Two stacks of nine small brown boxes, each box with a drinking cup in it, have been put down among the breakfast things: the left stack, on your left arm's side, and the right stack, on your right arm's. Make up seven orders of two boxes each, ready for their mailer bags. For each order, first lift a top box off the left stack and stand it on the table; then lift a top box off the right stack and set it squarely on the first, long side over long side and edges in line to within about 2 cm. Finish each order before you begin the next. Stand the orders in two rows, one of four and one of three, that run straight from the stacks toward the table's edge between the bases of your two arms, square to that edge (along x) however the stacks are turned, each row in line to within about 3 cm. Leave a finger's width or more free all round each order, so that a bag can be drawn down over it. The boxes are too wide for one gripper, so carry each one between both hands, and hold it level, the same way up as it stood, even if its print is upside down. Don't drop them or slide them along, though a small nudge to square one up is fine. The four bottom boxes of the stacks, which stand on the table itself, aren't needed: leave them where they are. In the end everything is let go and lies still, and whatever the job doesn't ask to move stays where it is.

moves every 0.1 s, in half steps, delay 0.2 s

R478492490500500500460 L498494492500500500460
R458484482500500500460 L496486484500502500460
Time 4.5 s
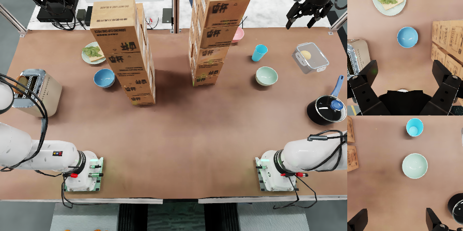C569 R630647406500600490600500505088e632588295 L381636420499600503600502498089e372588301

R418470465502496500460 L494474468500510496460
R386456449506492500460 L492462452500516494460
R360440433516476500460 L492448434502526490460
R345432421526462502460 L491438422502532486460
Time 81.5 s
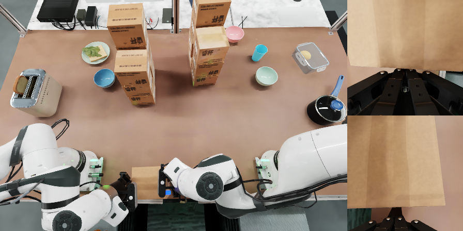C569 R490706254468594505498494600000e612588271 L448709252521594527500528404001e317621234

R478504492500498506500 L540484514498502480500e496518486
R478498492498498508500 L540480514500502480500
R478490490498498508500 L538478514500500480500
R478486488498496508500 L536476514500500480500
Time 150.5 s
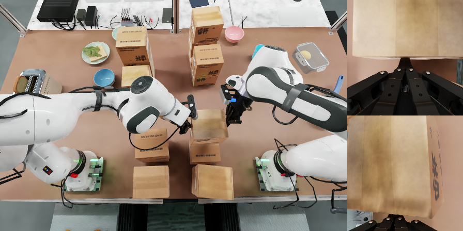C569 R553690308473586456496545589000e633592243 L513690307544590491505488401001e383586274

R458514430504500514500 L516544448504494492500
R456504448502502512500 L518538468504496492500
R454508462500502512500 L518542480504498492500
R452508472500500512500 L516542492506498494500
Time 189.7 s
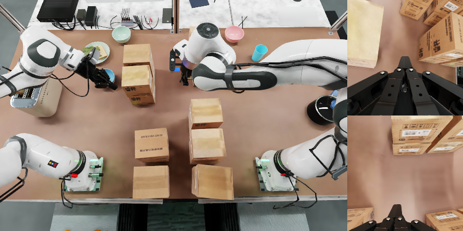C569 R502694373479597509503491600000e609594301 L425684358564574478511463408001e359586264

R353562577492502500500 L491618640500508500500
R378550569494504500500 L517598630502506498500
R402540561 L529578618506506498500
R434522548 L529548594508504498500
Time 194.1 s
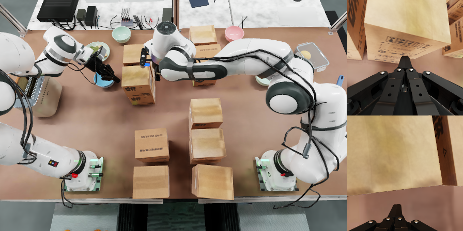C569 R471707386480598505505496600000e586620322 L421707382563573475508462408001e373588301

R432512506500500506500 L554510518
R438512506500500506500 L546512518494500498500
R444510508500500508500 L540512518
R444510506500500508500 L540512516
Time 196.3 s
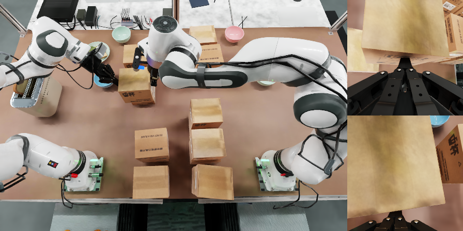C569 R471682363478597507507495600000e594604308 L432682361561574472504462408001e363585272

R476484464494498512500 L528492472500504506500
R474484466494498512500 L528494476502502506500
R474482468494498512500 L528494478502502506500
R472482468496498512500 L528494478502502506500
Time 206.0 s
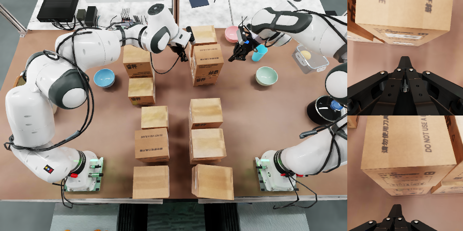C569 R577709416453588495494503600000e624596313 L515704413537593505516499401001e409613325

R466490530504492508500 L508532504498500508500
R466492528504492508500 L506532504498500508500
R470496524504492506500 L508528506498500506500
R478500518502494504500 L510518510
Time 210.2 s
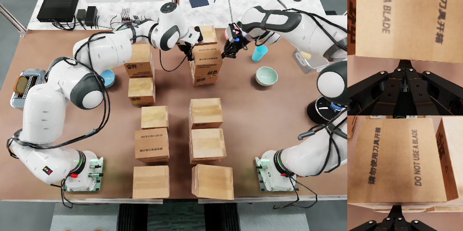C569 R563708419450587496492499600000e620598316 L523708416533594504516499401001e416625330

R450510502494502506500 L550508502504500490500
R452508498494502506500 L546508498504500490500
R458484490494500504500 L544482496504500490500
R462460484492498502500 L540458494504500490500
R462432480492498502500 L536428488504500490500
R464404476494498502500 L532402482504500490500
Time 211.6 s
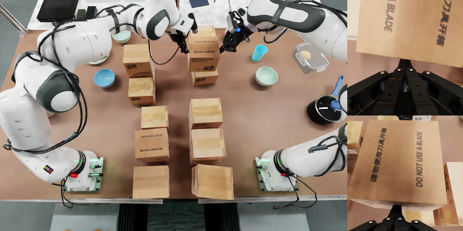C569 R553681407449586496493500600000e623590300 L512682407534594505514500401001e405606319

R414448439502506498500 L463438416498512490500
R416456447502506498500 L467446420498510490500
R416458451504506498500 L467450424498510490500
R416460455504506498500 L470452426498510488500
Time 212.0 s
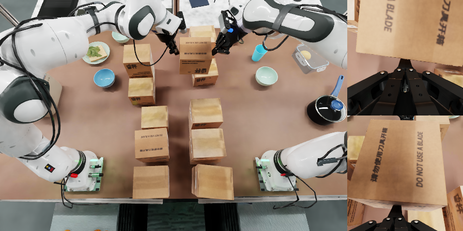C569 R541672395449586496494501600000e624588291 L500672397534594504511500401001e395595308

R418464457504506498500 L474456430498510488500
R426468462 L480460436498508488500
R434474468 L492464442498508490500
R444478476 L502468450498508490500
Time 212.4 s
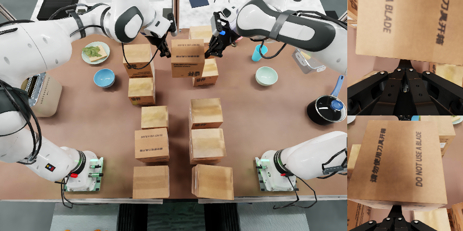C569 R531667388449586498495500600000e624587287 L491668389534594503509500400001e388590299

R450480482 L512470460498508488500
R456482486 L518472466498506488500
R458484490 L522472472498506488500
R460484490 L524472474498506488500
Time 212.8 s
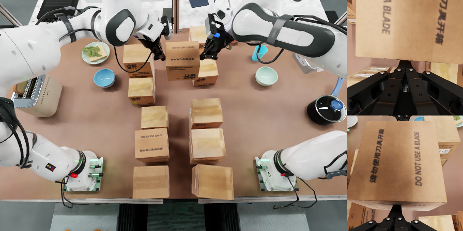C569 R526665384449586498496500600000e624587285 L486666384534594503508500400001e384587292

R460484490 L526472474498506488500
R460484490 L526470474498506488500
R460484490 L526470476498506488500
R462484494 L530470480498506486500
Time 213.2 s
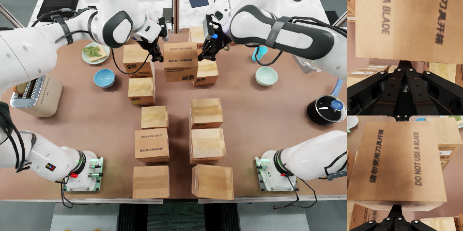C569 R524665382449586498496500600000e624587285 L484666382533594503508500400001e382587290

R466486496 L536470482498506486500
R470486500 L540472486498506486500
R470486500 L542472488498506488500
R472488502 L542472488498506488500
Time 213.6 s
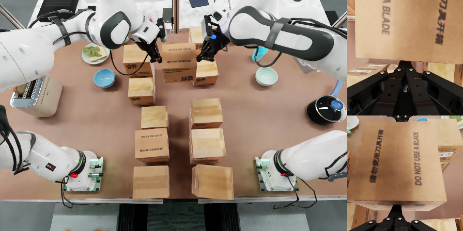C569 R523664381449586498496500600000e624587285 L482666381533594503508500400001e381586288

R472488502 L542472488498506488500
R472488502 L542472488498506488500
R472488502 L542472488498506488500
R472488502 L542472488498506488500
R472488502 L542472488498506488500
R472488502 L542472488498506488500
R472488502 L542472488498506488500
R458484492 L528468478498508486500
R444480482 L516466468498508486500
R420478465 L494464450498508486500
R402478453 L476460436498508486500
R412478459 L486460442500508486500
R408484457 L482464438500508486500
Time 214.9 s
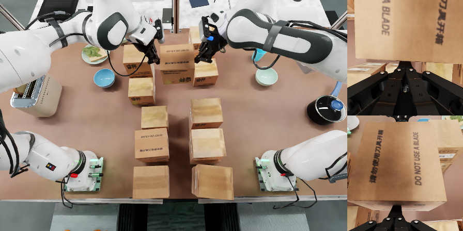C569 R519664378450586498496500600000e623587284 L479666378533594501507499400001e380586286

R406490455 L482468434500508486500
R406494455502504502500 L482472434500508484500
R402506451502504504500 L480482430500508484500
R398516451502504504500 L478488428500508484500
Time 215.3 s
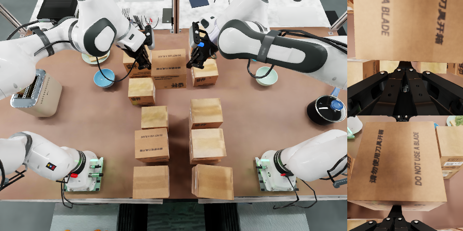C569 R510663371450587498496500600000e622587283 L470665371533594501506499400001e374585276

R402522453 L484492430500508484500
R402532455 L488500432502508484500
R402542457 L494506436504506484500
R406546463 L500508442506506482500
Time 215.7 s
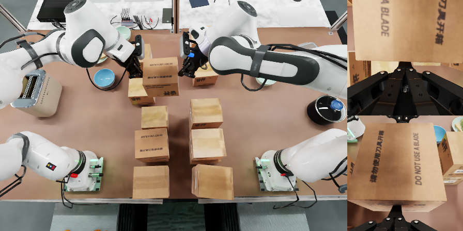C569 R501666361449586499496499600000e621587282 L461668362533594499504498400001e368585266

R408552461 L506516442506506482500
R412558459 L510520440506506482500
R416554461 L516516442506506482500
R420558461500504506500 L522520444506506482500
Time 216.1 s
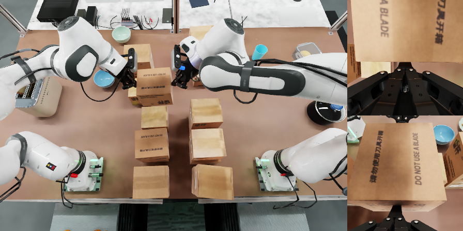C569 R494674354450586499497499600000e618588283 L454676354533594499503498400001e363587258

R422562459498504506500 L526524444506504482500
R426560460498504506500 L530520448506504482500
R428564460498504508500 L534528450506504482500
R430566460496504508500 L538530454506506484500
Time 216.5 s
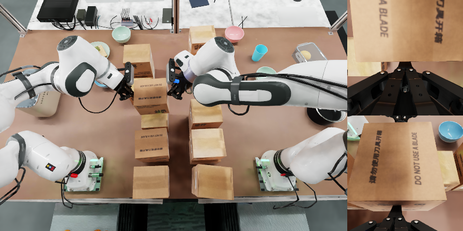C569 R490684347450587500497499600000e615588285 L449686346533594499503498400001e360589253

R434560464496504510500 L542524460506506484500
R436554470496504510500 L546522468506506486500
R440544478496502510500 L552514478504506486500
R442534486496500510500 L554508484504504486500
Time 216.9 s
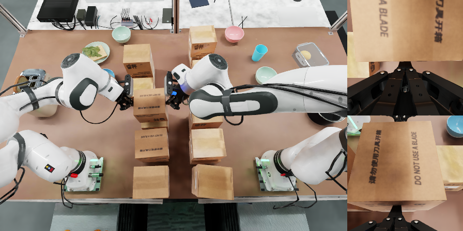C569 R487695340450587500497499600000e611590287 L447697340534594499503498400001e358589252

R444520492498498510500 L558498492504504486500
R446514496498498510500 L560496498502506488500
R448510496500498510500 L560496500502506488500
R448510496500498510500 L562496502500506490500
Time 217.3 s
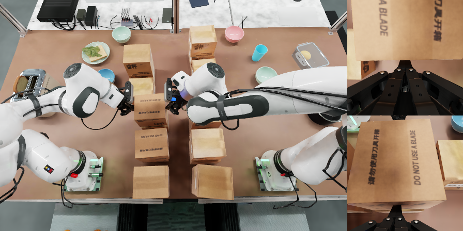C569 R487702338450587499498500600000e609591289 L446703337534594500503499400001e357589252

R448506498500498510500 L562494504500506490500
R448506498500498510500 L562494504500506490500
R446506498498500508500 L560494504500506488500
R446506498498500508500 L560494504502504488500
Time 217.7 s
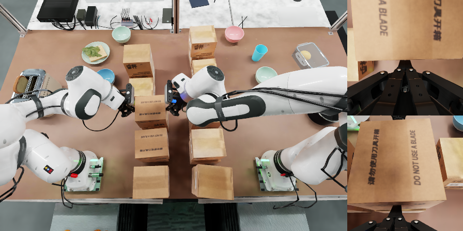C569 R487706338450586499497499600000e608591290 L446706337534594500503499400001e358589254

R446504498498500508500 L560492504502504488500
R444500498500500510500 L560488502500506490500
R446496498500498510500 L558488500500506490500
R446496498498498510500 L556486500500506490500
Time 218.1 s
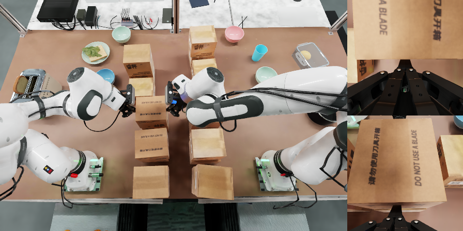C569 R487708338450587499497499600000e607592291 L447708337535594501503499400001e359588256

R448494498498498508500 L556486502500506490500
R448494498498498508500 L556486502500506490500
R448494498498498508500 L556486502500506490500
R448494498498498508500 L556486500500506490500
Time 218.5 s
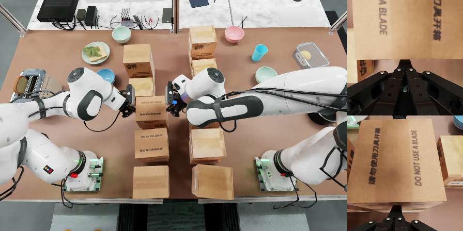C569 R487708337450586500497499600000e607592291 L447708337535594501503499400001e359588256

R448494498498498508500 L556486500500504490500
R448494498498498508500 L556486500500504490500
R448494498498498508500 L556486500500504490500
R448494498498498508500 L556486500500506492500
R448494498498498508500 L556486500500506492500
R468502500498500504500 L538494500498504494500
R488508502496500500500 L520504498498504498500
R508500504 L500494498
R526490504 L482484498
R532462506 L478454500
R532432504 L476422504500504496500
R522404512 L478392520502504494500
R514390522 L480374534504502494500
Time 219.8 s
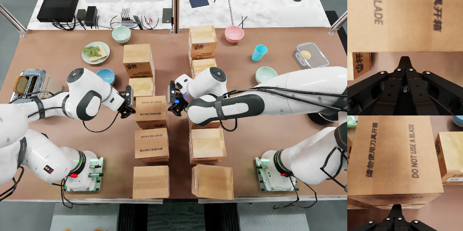C569 R490707339450587499498500600000e609591290 L444709336533594499503497400001e359589254

R508394558 L472376568504502494500
R501404594500500500500 L463386594
R489428634498502506500 L451410626498500496500
R477450662496502510500 L443430646496502496500
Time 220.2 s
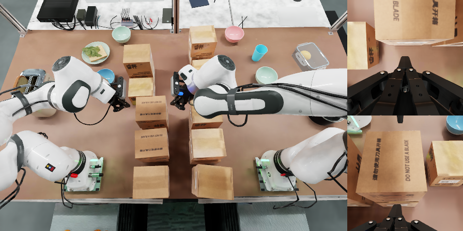C569 R494693342449586499497499600000e615588284 L438696341534594500503499400001e355592247

R461484676494500514500 L439458664492504496500
R443510682492500520500 L441482676488504496500
R423540679488500524500 L443512682486506498500
R413558677488500528500 L447532686486506498500
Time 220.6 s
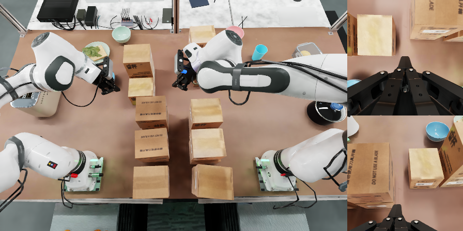C569 R495684363445584502500498600000e615589289 L427686359537593501506499400001e358590252

R407570675488502528500 L453552688486506500500
R403572675490502528500 L459562686486506498500
R403574675492504526500 L475568688488506498500
R405572675494504526500 L489570688490506496500
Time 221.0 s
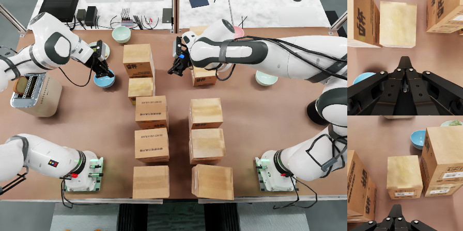C569 R489692385437577499502502600000e607598307 L417691381537593497506494400001e365585274

R413570663496502522500 L511570676494506494500
R421566651496500516500 L527568664496506494500
R435556624496498512500 L535554634498506494500
R449548602498498506500 L537542608498504492500
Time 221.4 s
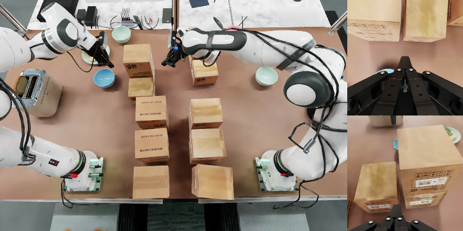C569 R479702406430572499504505600000e599613325 L412702404536593493507490401001e374588299

R462534570 L530520574500504492500
R470522546 L524504550500506492500
R478514528 L520494532500506492500
R486510520 L520488524500506490500
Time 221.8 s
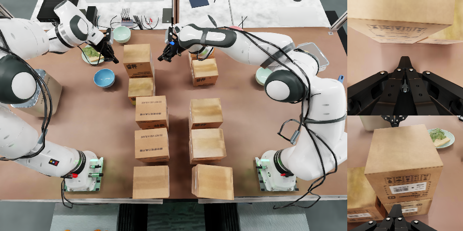C569 R474708418427569498503506600000e594626333 L414709416535593492507489401001e379594313

R492512520 L518490522502504490500
R496514520 L518494522502504492500
R494512520 L514498520500504494500
R492504520 L510502516
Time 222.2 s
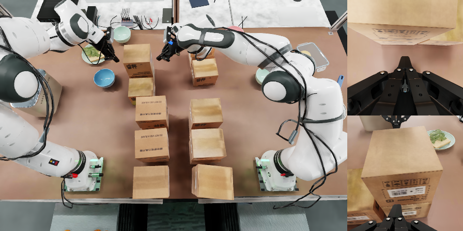C569 R473708419428569498503506600000e593628334 L415708417536593492506489401001e379594314

R492494516 L508504512
R494488510 L504506508
R496488504
R500492498
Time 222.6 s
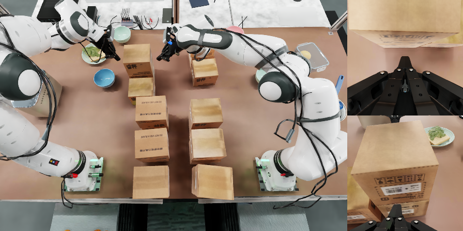C569 R472711421428569498503507600000e592631335 L417708420538592491504489401001e380596316

R502496496 L498496496
R504500496 L498494496
R506500496 L498494494
R506500496 L500494494
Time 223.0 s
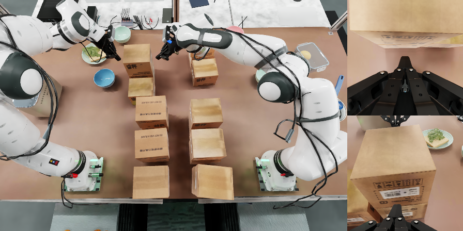C569 R471709422427569498503506600000e592632335 L417709420538592491504489401001e380596317

R506500496 L500496494
R504500496 L500496494
R504500496 L500496494
R504500496 L500496494
R504500496 L498496494
R504500496 L498496494
R504500496 L498496494
R504500496 L498498494
R504498498 L498500494
R504498498 L498502496
R504496500 L498502498
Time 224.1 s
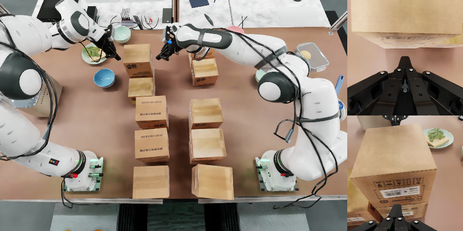C569 R471710421428569498503506600000e592631335 L417708420538592491504489401001e380596317

hold
hold
hold
hold
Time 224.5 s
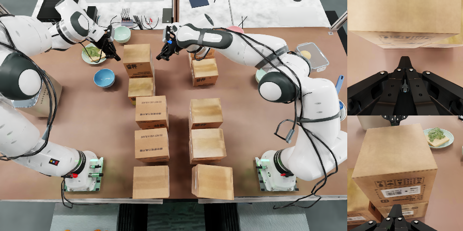C569 R472709421428569498503506600000e592631335 L417708419538592491504489401001e380596317

hold
R484502508 L512504508502496502500
R466502514502500500500 L528506516502494502500
R448502516 L544508520502494502500
R430502518 L556510522
R424506515 L560510520
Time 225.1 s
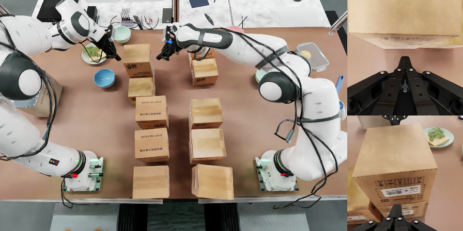C569 R472709421428570498503506600000e592631335 L418708420538592491504489401001e380596317

R424510511500500504500 L560510520500496500500
R434512508500500506500 L556508520500498498500
R442510506500498506500 L550508522
R450508502500498508500 L548508522500498496500
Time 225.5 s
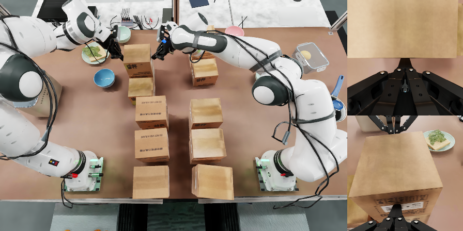C569 R465708421429570499504506600000e588635335 L425708419538592492504489401001e381596316

R452508500500498508500 L548508522
R458508494500500506500 L546508518
R462506490500500506500 L544506514
R466486484 L540484506
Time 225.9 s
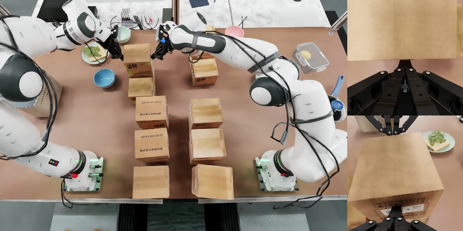C569 R464708422428570499503506600000e587637335 L425708419538592492505489401001e381596316

R470466478500498504500 L536462500498500498500
R474440474 L536436498
R476416470 L534412494498502500500
R492402462498498508500 L548400484
R506396454498498512500 L564398476
R534402442498498512500 L592406465
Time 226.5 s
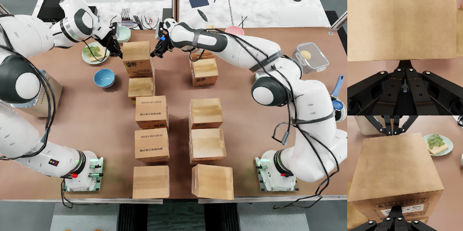C569 R464702422428569500504504600000e588633334 L425702419539592492504489401001e380594314

R554408434496500512500 L614414459500502500500
R564422430498498510500 L624428459
R566432428500498506500 L622438459500504502500
R550446432502498506500 L606454465
